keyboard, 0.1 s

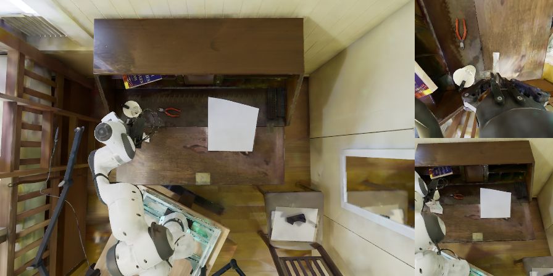R -382 1285 79, 1 100 7, -15 7 -99, 9. Camera 1458, 0 100 4, 100 0 0

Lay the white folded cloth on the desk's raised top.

> d9 r24 w11 i1 q1 x9
